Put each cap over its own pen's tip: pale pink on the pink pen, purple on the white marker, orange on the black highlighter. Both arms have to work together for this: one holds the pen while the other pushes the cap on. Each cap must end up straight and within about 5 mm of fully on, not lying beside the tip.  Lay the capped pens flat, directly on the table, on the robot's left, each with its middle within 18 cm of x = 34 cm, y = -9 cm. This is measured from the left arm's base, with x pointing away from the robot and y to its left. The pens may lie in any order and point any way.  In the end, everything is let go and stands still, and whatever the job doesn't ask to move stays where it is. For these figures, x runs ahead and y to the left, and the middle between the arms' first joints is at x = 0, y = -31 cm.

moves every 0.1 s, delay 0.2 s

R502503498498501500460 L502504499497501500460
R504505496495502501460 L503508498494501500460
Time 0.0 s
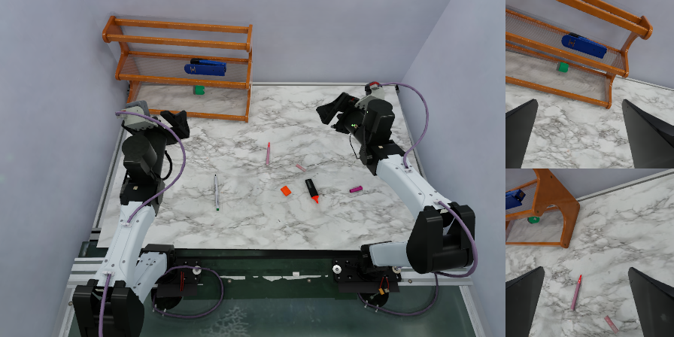C561 R557678399470525592586550514081 L441659380502493600593464495080

R508512491490505502465 L507517495488503500460
R512516486485507503491 L511523493483504499486
R517518482481510505495 L515526491478505499491
R521518479479513506500 L519527489476507499500
R524514478479515506500 L520532488473507499500
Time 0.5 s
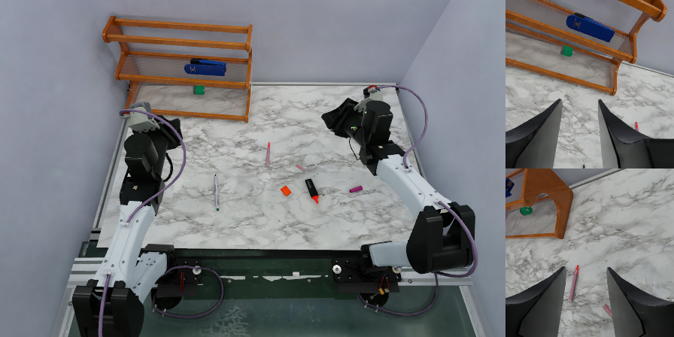C561 R558686395472538588585552505040 L442667379504509600593464500035

R524512478479516506500 L519538487471507499500
R524511478479516506500 L520541486470507500500
R524512477478517506500 L520540485470506500500
R524514476478517505500 L520538484471506500500
R523516476478518505500 L519536483472506500500
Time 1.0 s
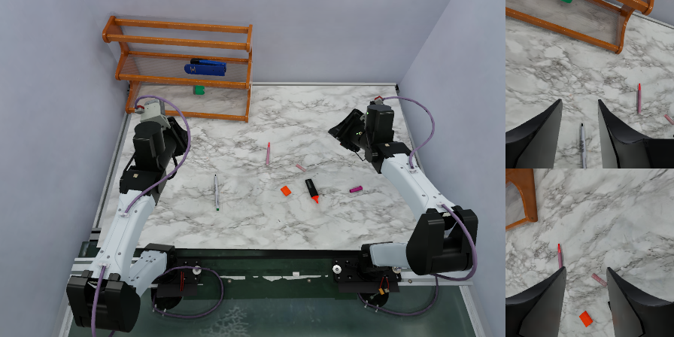C561 R566696387482561577581554476040 L448680376510541590594466505035

R524519476477518505500 L518535483472505501500
R524522476476518505500 L519535483472505501500
R524523476475519504500 L519534483472505502500
R523523475475519504500 L518534482472504503500
R522523474476519503500 L518533481472504503500
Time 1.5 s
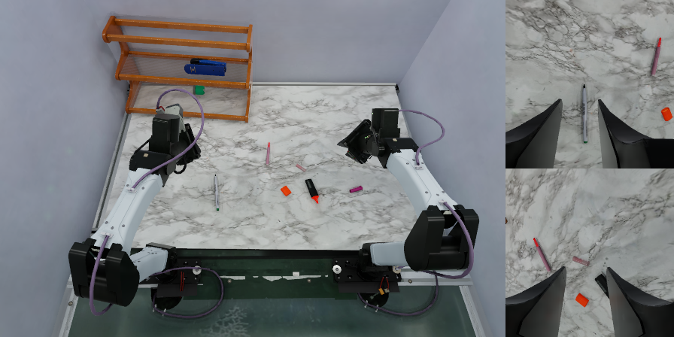C561 R573704378491580559570547447040 L454695371513571569595472511035

R523522474476519503500 L518532481472504504500
R523522473476519502500 L516532481472503504500
R523522474476519502500 L516532480472503505500
R522520474476518502500 L515530480473503505500
R520518475478517501500 L515527480476502505500
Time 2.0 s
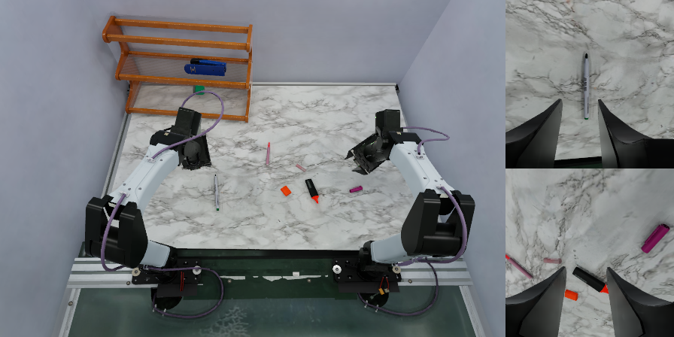C561 R581714370497594534555530422040 L460710366510591540598483514035

R517513479482514501500 L512519483480502504500
R514509482485512500500 L510514485483501504500
R512506485488510500500 L509510487486501503500
R511504488489509499500 L508509488487501503500
R509503489490507499500 L507508488488501503500
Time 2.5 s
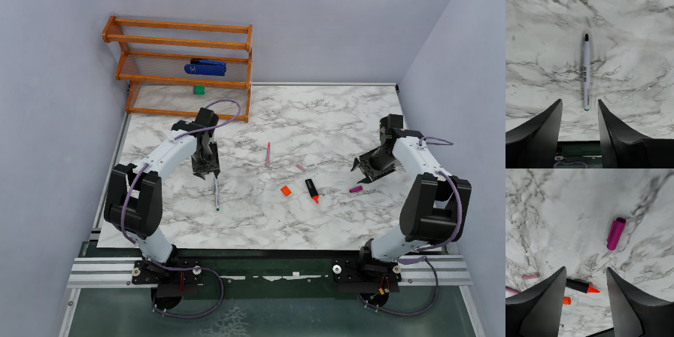C561 R586722363498599514542514410040 L464719362505598517599493514035

R509502491491507499500 L506506489490500502500
R508500492493505499500 L505503491492500502500
R508500492493506498500 L505502491492500501500
R508500492493505498500 L506503491492500502500
R508501491492506498500 L506504491491500502500
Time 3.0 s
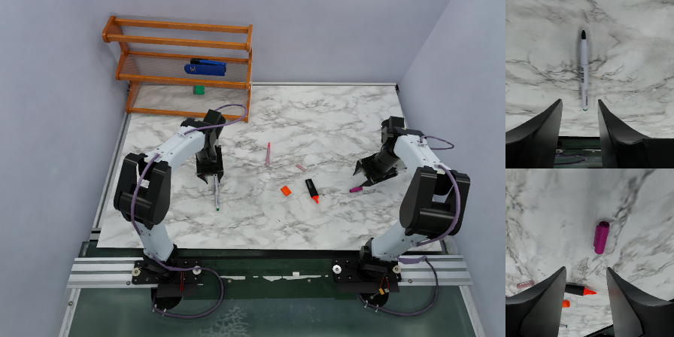C561 R588724361497600507537507407040 L465723361502600508599497513035

R507500493493505499500 L505502490492500502500
R506498494495504499500 L504499492494500501500
R505496495496503498500 L502497493496500500500
R504495496497503498500 L503496493497500500500
R504495496497502498500 L503496494497500500500
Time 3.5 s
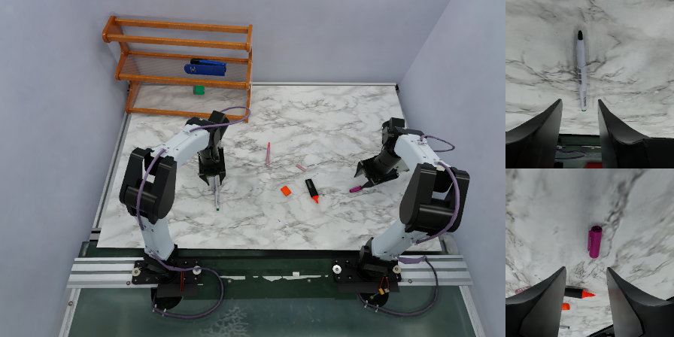C561 R589725360498600503534504406040 L466725360500600503599500513035

R504495496497502498500 L503496494497500500500
R504496496497502499500 L502496495
R503498497 L501498496
R502500497 L500500497
R501501498
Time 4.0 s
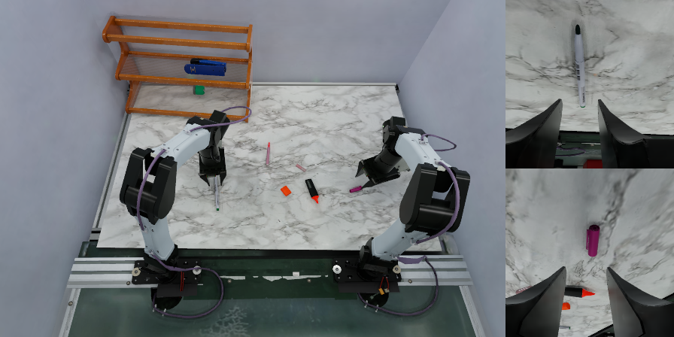C561 R590724359499600502533502405040 L467724359500600501599500513035

hold
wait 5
R499501501502500497500 L500503501
R498503500502501495500 L500506500
R497508498504502490500 L500514500
R495513496505503487500 L500521499
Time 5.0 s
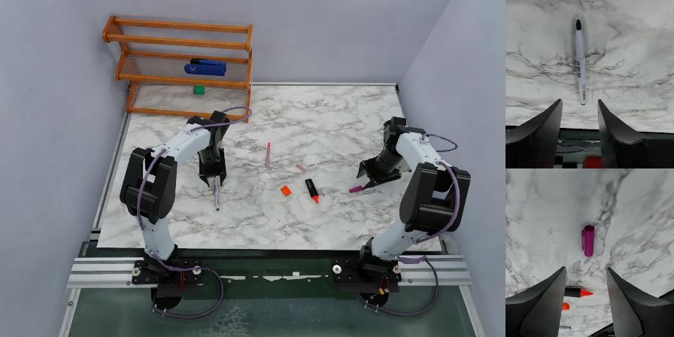C561 R590724359500600500531500405040 L467724358500600500599500513035

R495517496506502487500 L499526498
R498515501507502489500 L499525498
R502513505507502491500 L500520500
R502511506506502494500 L500516501
R500509505505500496500 L500513500
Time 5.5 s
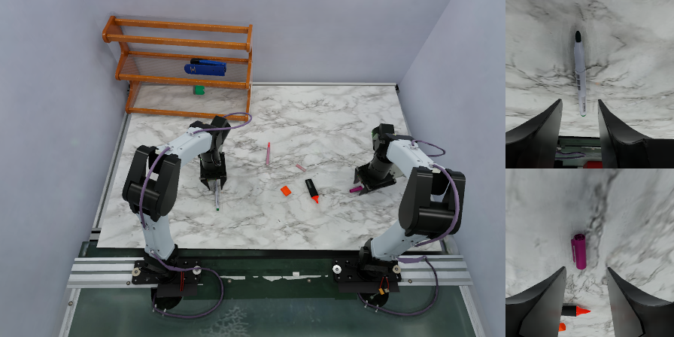C561 R590731356512599501528498404040 L467731358500600499599501513035

R499510503504500497500 L499512498
R498510501503499498500 L499511497
R498510500 L498511497
R497510500 L498511497
R497509500 L498511497
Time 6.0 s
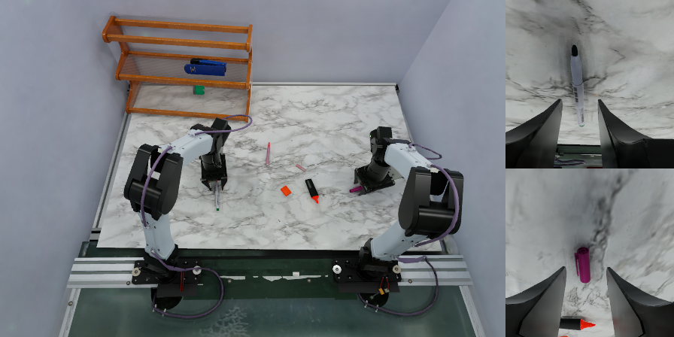C561 R590733358514599504527500404040 L467733359500600501599500513035

R497509499 L498509496
R497508498 L498508496
R497507497 L498506496
R497506497 L498506496
R497506496 L498506496
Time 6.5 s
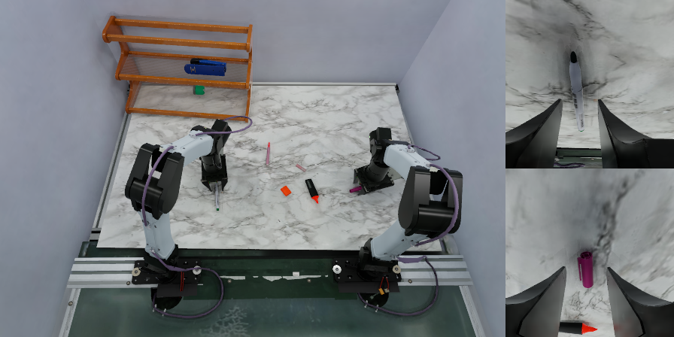C561 R590734358515599505527501404040 L467735359500600501599500513035

R497505497 L498506496
R498503499 L498504496
L499503498
hold
hold
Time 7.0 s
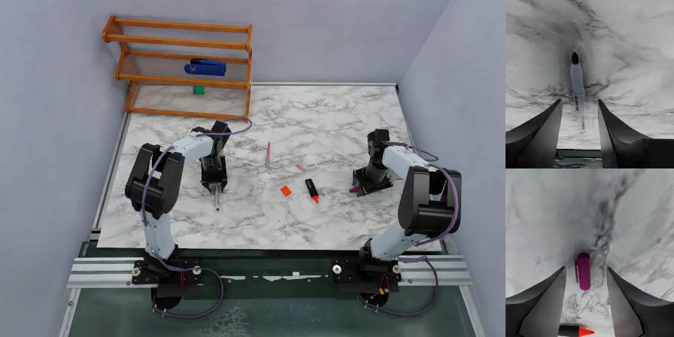C561 R590735358516599505528500404040 L467736358500600500599500513035

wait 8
R499501500500500500460 L499501499500500500465
R499501500500500500460 L499501499500500500465
R499501501501500500474 L499501499500500501478
R498501502501500500486 L498500500500500501490
R498501502501500500486 L497500500500500501490
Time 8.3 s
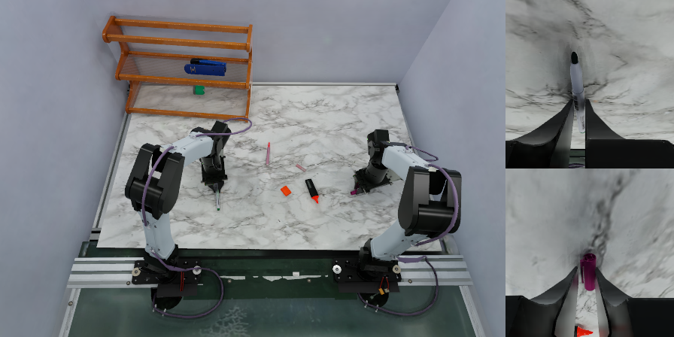C561 R590735357516599504528499404015 L467736358501600500599499513011

R498501503501500500486 L498500500500500501490
R499501502 L498500500
R499501502 L498500500
R498500502 L498500500
R498498502 L498500500
R497489502
R496480502
R490471501502493501490 L498498500
R485462503504487502490 L498495500
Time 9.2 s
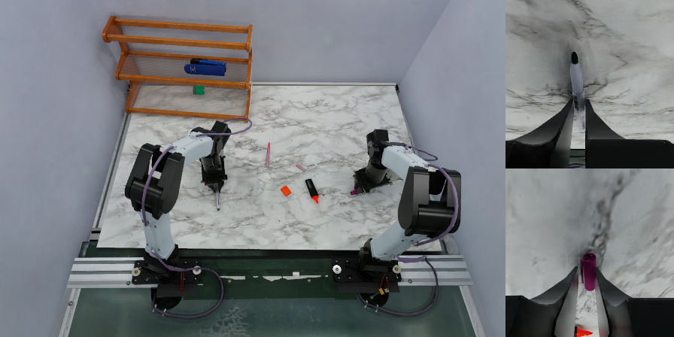C561 R590735357517599504528499404015 L467736358501600500599499513011

R477463503506474502490 L498489500
R470468502507464502490 L499483501
R464477500507455502490 L499476499499501500490
R460481500507451502490 L501469500499502498490
R460483500509449502490 L504465500499504495490
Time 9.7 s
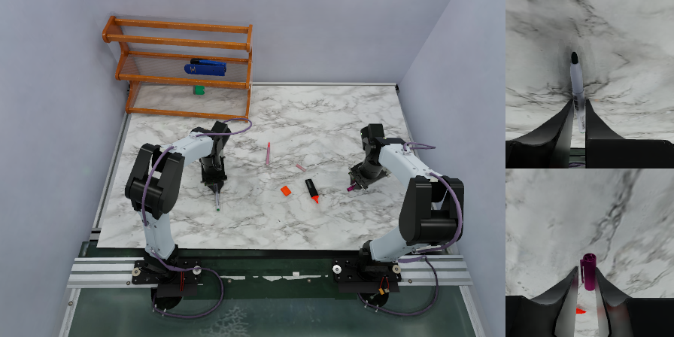C561 R582727357515598513553503415014 L467735357500600498599500513011

R460485501510448501490 L506464498498507493490
R460486502511447500490 L507467492496510490490
R460486504513447500490 L509469489494512487490
R459485505514447499490 L511472487493514484490
R460485505515448499490 L511473487493514483490
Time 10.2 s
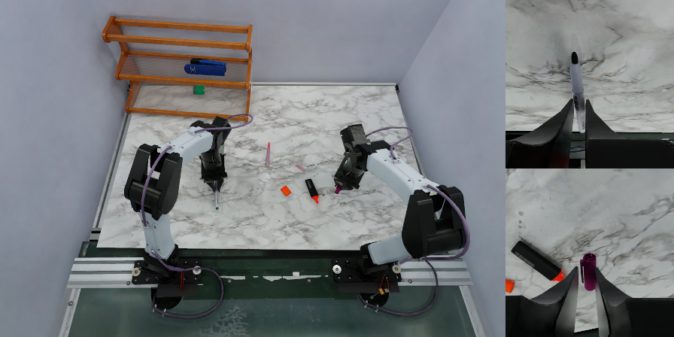C561 R567723356504596527592507460015 L468729355504600492600497507011

R459483506517448498490 L512473488493514481490
R459484507518448498490 L512474487493514480490
R459483507519449497490 L513474487494514479490
R458482508520449497490 L513475486494514479490
R457482508521449497490 L514475486494513478490
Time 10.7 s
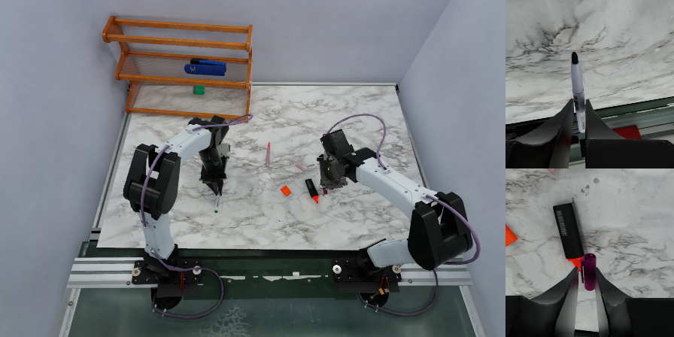C561 R554721355490592538598502520015 L471725349518596480598481495011

R456481508522449497490 L514474486494513478490
R456480508524450497490 L514474487495512477490
R455479508525450498490 L514474486495511476490
R455478508526451498490 L514475487496510476490
R454477509527451498490 L514475486496509475490
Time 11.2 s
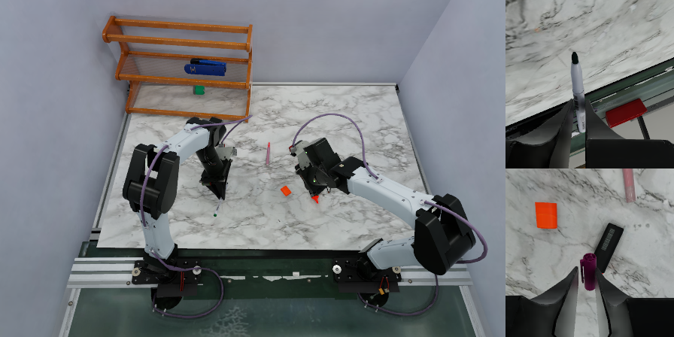C561 R540720354471585545567484573015 L475721344534588468590459483011

R453476509529452499490 L514475484496509475490
R452475508530452499490 L514475482496508474490
R451474507531453500490 L513475481496507474490
R450472507533453501490 L514475481497506473490
R449471506534453501490 L514473483498505473490
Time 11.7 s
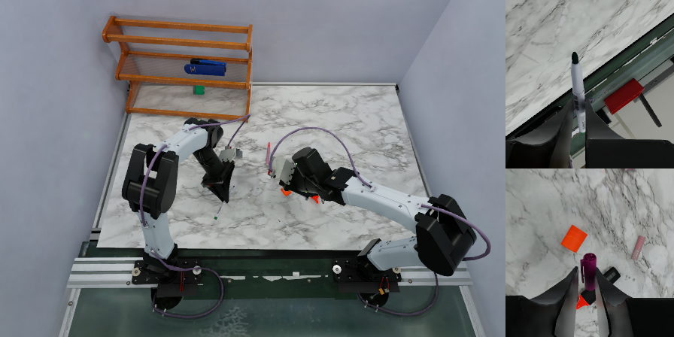C561 R529718355456577545524462589015 L479718339548578460578441478011

R449471505535454502490 L515471483499504472490
R448470505536454502490 L515470485501503473490
R447472504536455502490 L515470487501502473490
R448474502536456502490 L515471492502501475490
R448474499537457503490 L515473496501500477490
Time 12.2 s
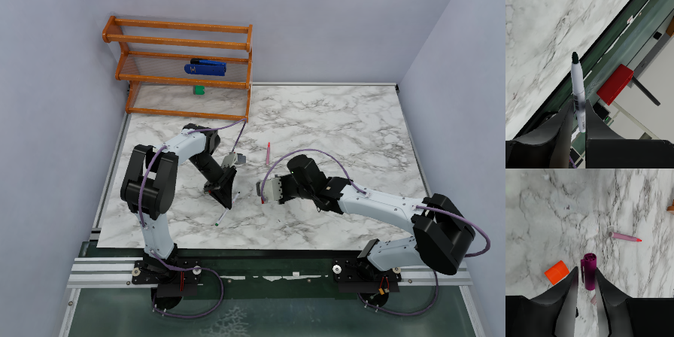C561 R514715356435564541477432569014 L482714333563563454560423476011

R452474495533462505490 L514476500501500481490
R455473491529467506490 L513478502501499484490
R463474489521476507490 L511480504500499488490
R471476489515483507490 L510482505500498490490
R480480492510488507490 L508483505500499491490
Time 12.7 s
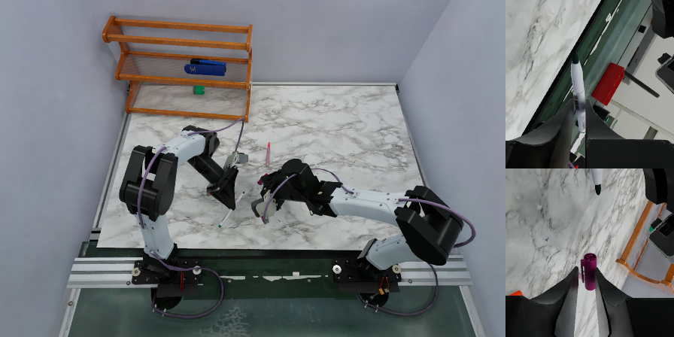C561 R503713355424556534456418537015 L485712332569556454550417475011

R485484495506492506490 L508484505500499492490
R488486496504493505490 L507485505500499492490
R489487496504494505490 L507485504500498493490
R489487497503494505490 L506485504500498493490
R490487497503494505490 L506487503500499493490
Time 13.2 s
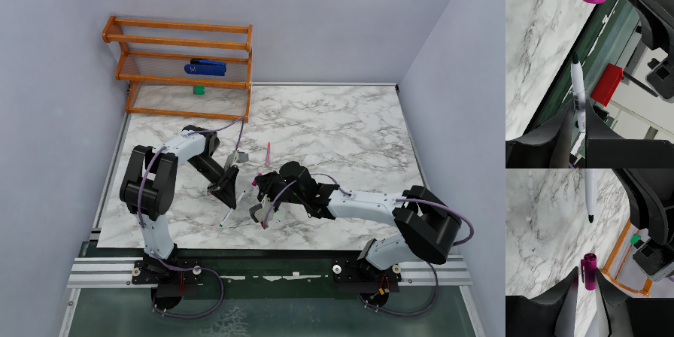C561 R500711354422553533456416530015 L486711333571554454548416475011

R491488498503495505490 L504490502500499495490
R493490498502496504490 L502493501500499497490
R496493500501498503490 L500497500
R498496500
R499497501
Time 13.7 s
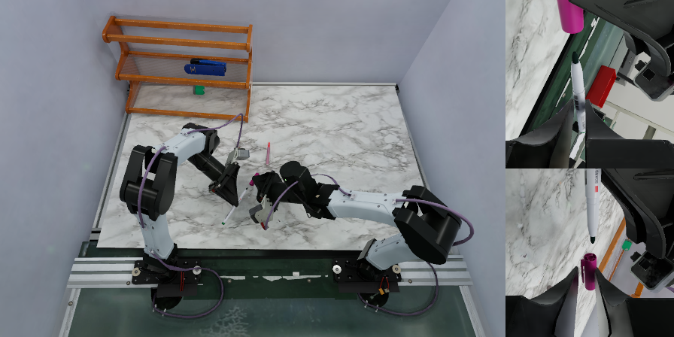C561 R498709353418549530458413526015 L487708333574550454543413476011

R500498501
R501499502
R501499502
R501499502
R501499502
R501499502
R501499502
R501499501
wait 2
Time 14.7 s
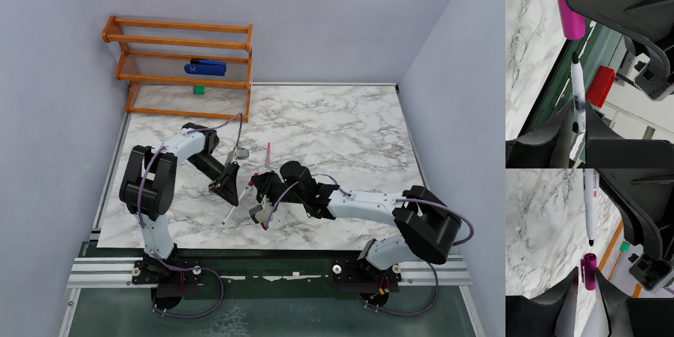C561 R498708353418548529458413526015 L487707333574550455543413476011

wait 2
L500501500
L501501499
R498499498500499500490
R495499494500498500490
R494499492
R492499489500497500490 L501501498
R492499489500496500490 L501501498
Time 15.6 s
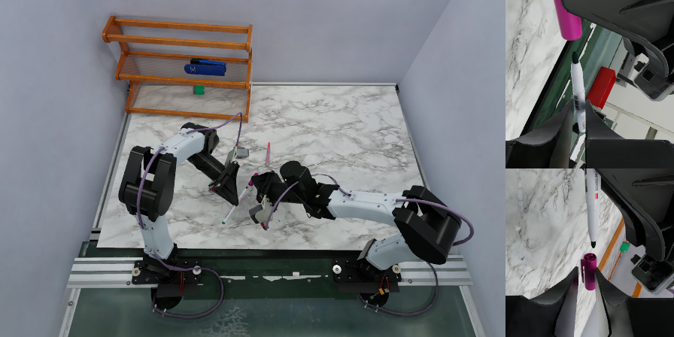C561 R497708352417548529458413526015 L487707334574550456543413475011

R493499489500497500490 L501501498
R493499490500497500490
R492499489500496500490
R493499489500496500490
R493499490500496500490
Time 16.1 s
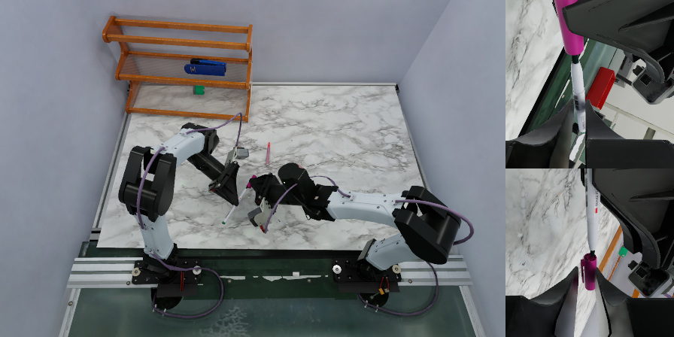C561 R496708351417549528457413525015 L487708333574550455544413476011

R493499490500496500490
R493499490500496500490
R493499490500496500490
R493499490500496500490
R494498491500496500490
